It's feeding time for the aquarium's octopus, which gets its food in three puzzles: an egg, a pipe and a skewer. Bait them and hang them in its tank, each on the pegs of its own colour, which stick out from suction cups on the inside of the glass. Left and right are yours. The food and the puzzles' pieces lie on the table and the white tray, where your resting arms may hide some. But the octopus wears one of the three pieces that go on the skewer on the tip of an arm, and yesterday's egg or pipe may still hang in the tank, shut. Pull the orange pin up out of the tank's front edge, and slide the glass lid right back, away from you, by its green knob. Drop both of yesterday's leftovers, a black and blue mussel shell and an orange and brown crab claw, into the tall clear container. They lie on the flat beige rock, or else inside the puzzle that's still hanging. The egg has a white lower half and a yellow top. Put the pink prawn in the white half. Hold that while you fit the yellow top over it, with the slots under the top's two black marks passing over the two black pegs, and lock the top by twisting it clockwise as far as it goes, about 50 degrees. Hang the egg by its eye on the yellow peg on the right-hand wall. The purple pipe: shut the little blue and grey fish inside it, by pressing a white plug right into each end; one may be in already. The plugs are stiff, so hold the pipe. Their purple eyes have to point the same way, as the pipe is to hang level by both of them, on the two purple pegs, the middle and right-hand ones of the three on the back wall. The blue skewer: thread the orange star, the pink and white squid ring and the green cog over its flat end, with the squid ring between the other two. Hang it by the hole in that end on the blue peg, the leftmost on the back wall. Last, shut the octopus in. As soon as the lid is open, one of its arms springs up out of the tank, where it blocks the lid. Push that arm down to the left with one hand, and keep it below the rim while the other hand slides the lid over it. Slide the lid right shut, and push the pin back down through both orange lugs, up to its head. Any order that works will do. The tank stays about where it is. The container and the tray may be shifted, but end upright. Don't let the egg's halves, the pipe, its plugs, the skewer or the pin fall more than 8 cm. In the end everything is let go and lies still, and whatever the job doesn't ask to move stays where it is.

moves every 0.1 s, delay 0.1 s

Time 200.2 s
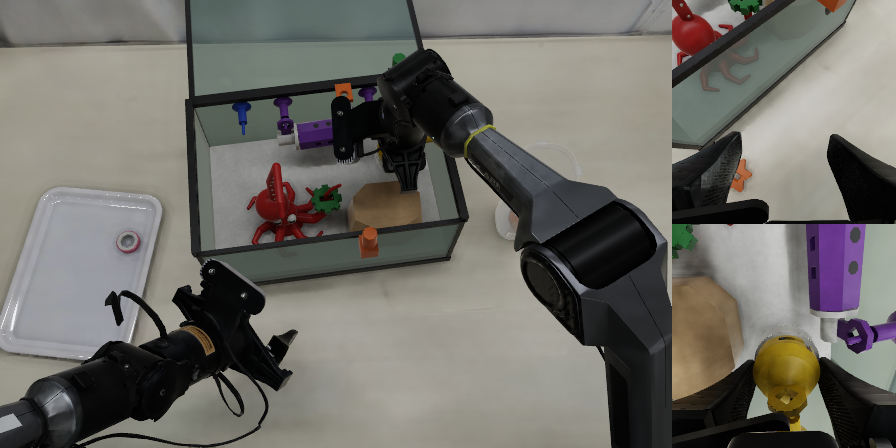C567 R516690362500597524492476597051 L473689301540578548578499437073

R503504502
R502502502
hold
hold
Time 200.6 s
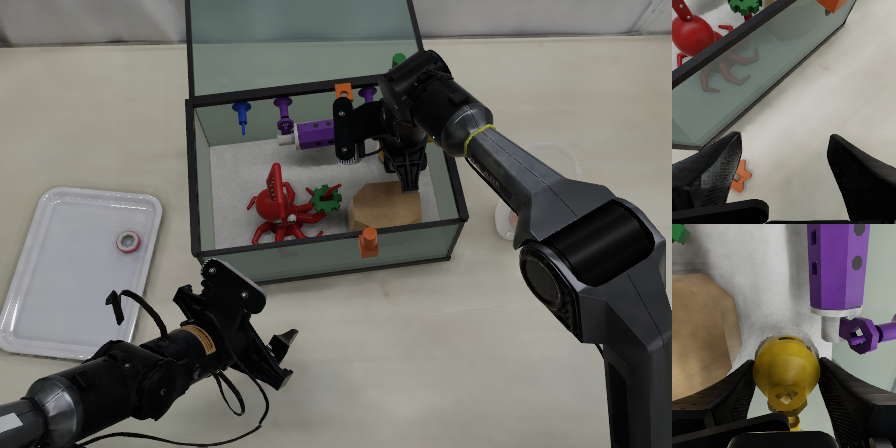C567 R516691362501597524492476597051 L473689301540578548578499437073

hold
R501500502500498499490 L498502500502506505500
R502500503500496498490 L496504500504512509500
R502499503500497498490 L494506500505517513500
R501498503 L493507500505519514500
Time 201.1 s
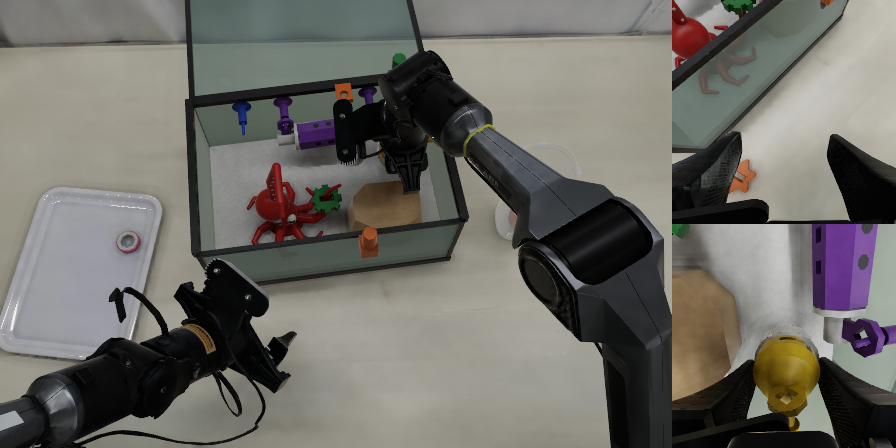C567 R517692362501597523490477597051 L473689301539579546573504431073

R504497502 L493507500505519515500
R508498501 L493506500504520514500
R511499501 L493506500504520514500
R512500501 L493507500504520514500
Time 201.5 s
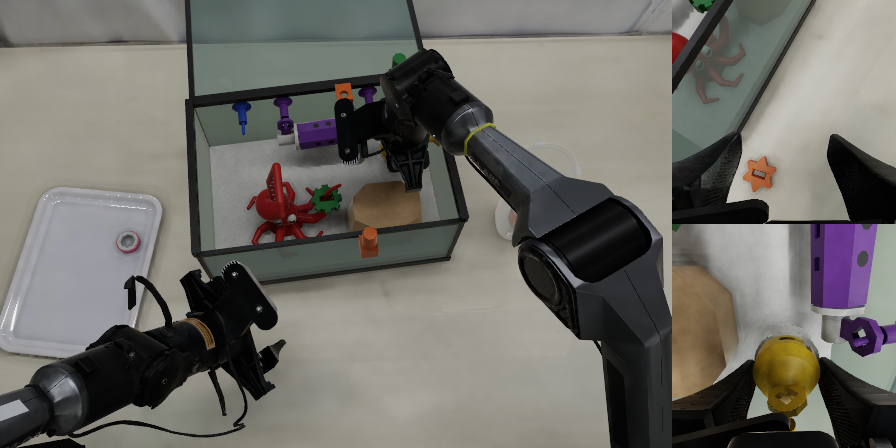C567 R517692363501597523489477597051 L471691301536583542554519418073

R511499501 L493507500504520513500
R511500501 L493507500503519513500
R509500500 L493506500503519513500
R507500500 L493506499502519513500
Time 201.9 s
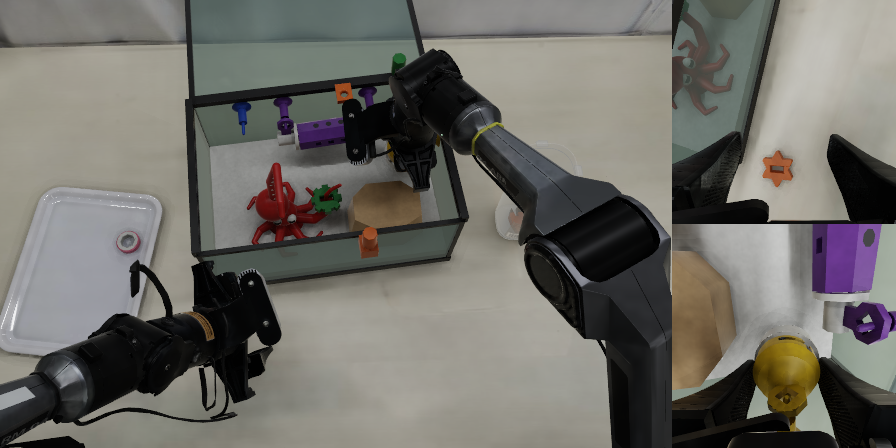C567 R520693364501597524488476596051 L469693301532587538529529409073

R505500500 L493506499503520513500
R504500500 L493506500503521513500
R504500500 L492506500502521513500
R504500499 L492506500502521513500
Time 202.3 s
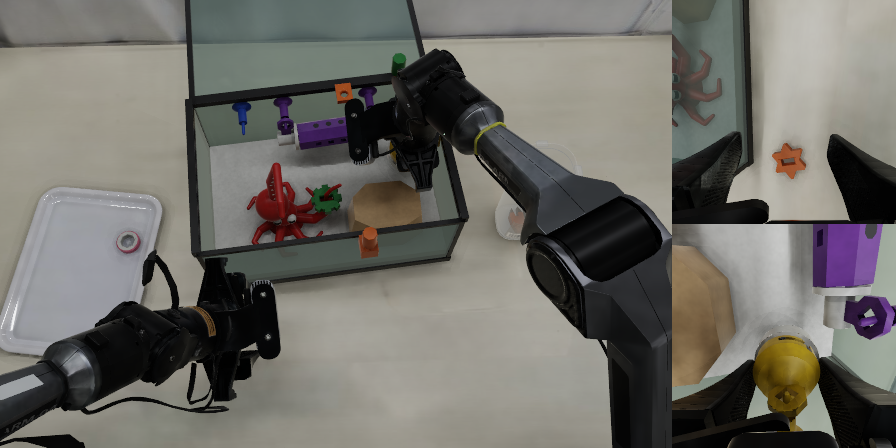C567 R520693364501597524488476596051 L467695301527590533504534406073

R504500499 L494504499501514509500
R502499499 L496503499500507505500
R501499499 L498502499
hold
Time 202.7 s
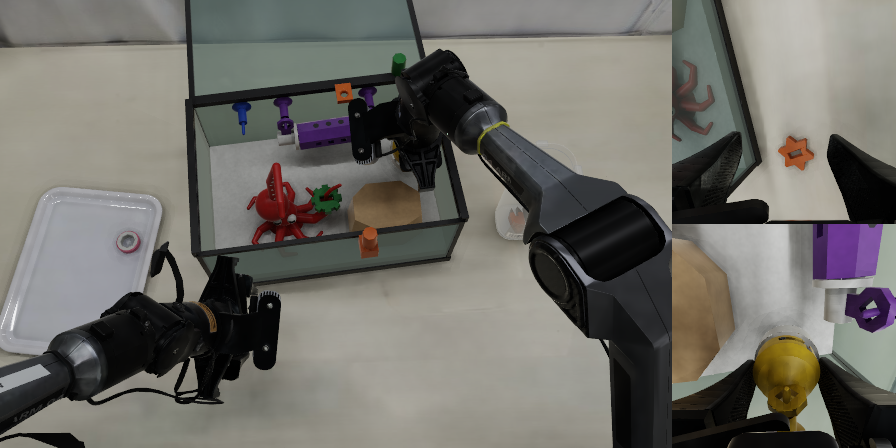C567 R521693364501597524489476597051 L465696301524592531486534407073

hold
hold
R500499499500500500520 L497502499500507504500
R500499499500500500520 L495504500501513508500
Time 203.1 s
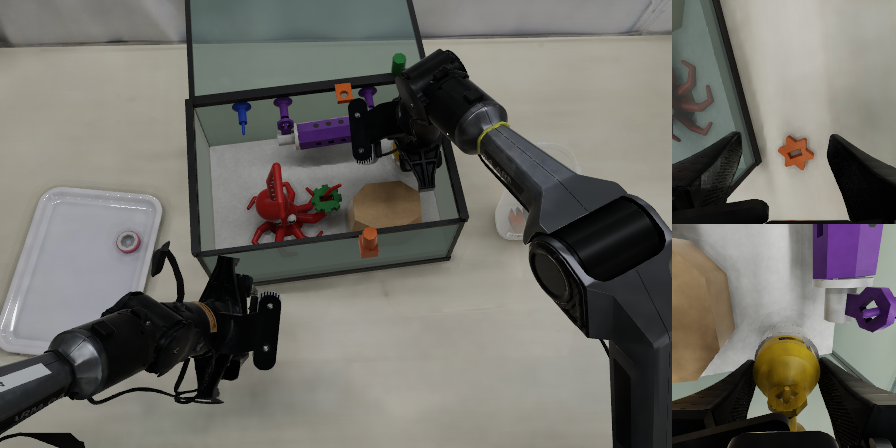C567 R521693364501597524489476597053 L465696301523592530485534407073

R500499500500500500516 L493505500502519511500
L493506500501521512500
R499485497 L493506500501521512500
R499471493 L493505500500521512500
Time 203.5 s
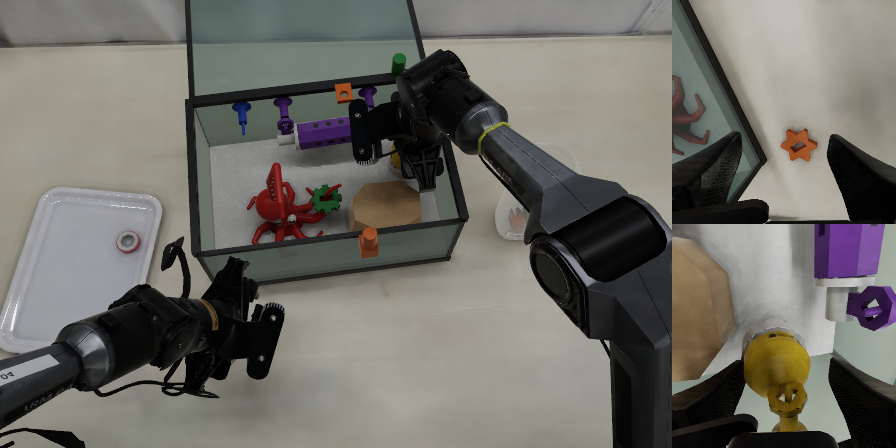C567 R521692364501597524489476597070 L463698301518595526460531414073

R499473494 L495503500500514508500
R491473490500503503500 L494504500500514508500
R482476485500506505500 L493505500499516509500
R472482479499511508489 L492506500499520511500
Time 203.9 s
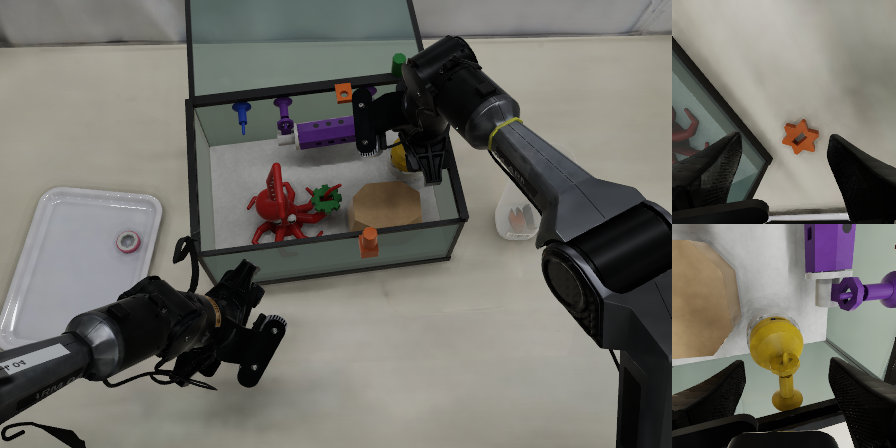C567 R522685362501597525491476597070 L462699301514596524445527421073

R466487476498515511489 L492506500499521512500
R465495474495518512491 L492506500498521512500
R468500473493520512500 L492506501498521512500
R470502474493520512500 L491506500497522511500
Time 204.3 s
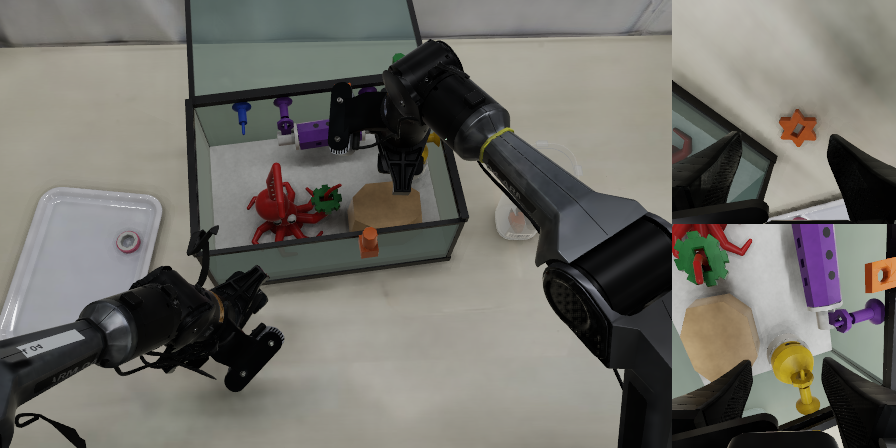C567 R513680355495597524508476597057 L459701302507598520426518435073

R471501475493520512500 L491506500497522511500
R472502478493520511500 L491506500496522511500
R472503482494520511500 L491506500496522512500
R473505485495519510500 L494504499497515508500
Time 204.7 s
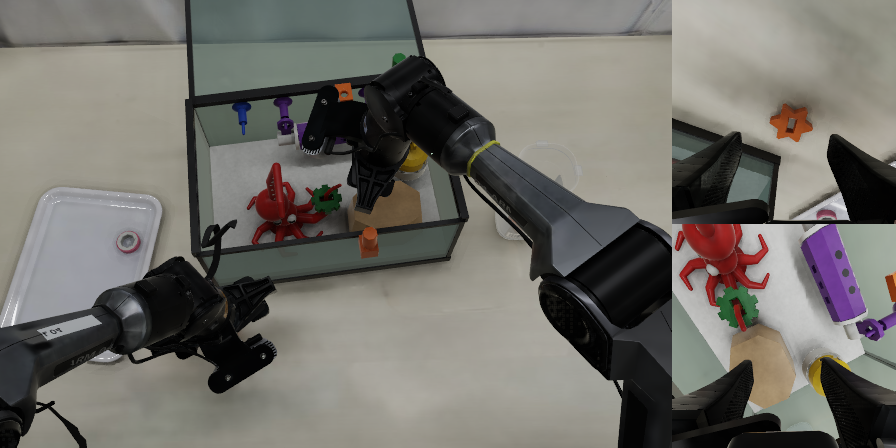C567 R505680348490598519532485594057 L457703303499599516411507455073

R475506488496517509500 L496502498498508505500
R478505491497515508500 L498501498499503502500
R480506493498512507500 L499500498
R483506494498510506500 L499500498
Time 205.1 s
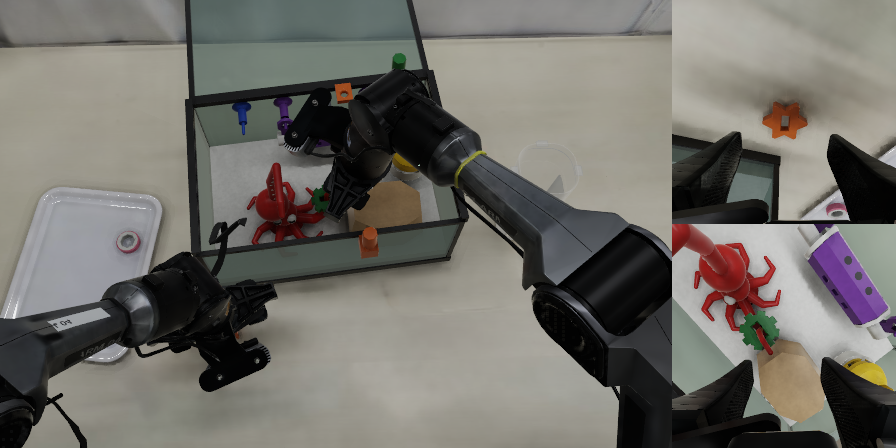C567 R500681344486597517549492587057 L456703303496599514407501464073

R485506494498508505500 L499500498
R485507494498507505500
R485507494498507504500
R485507495498507504500
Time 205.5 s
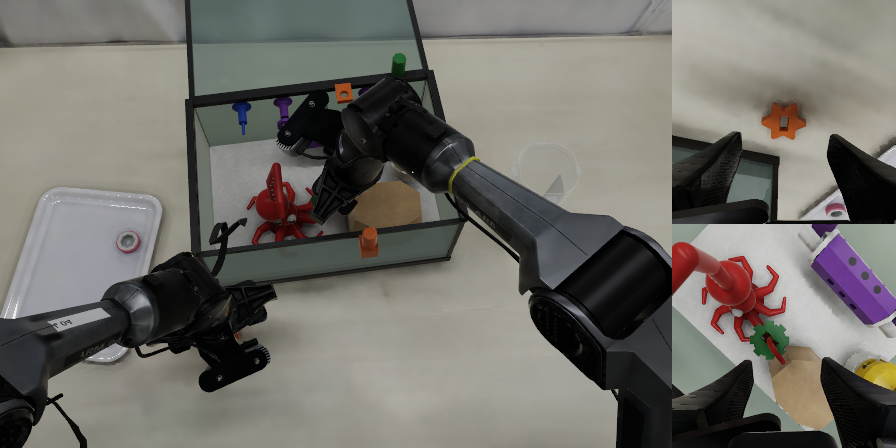C567 R497682343484597518557495582057 L456703303495599514407501464073

R488507496498505503500
R491507497498503503500
R493507498
R493507498
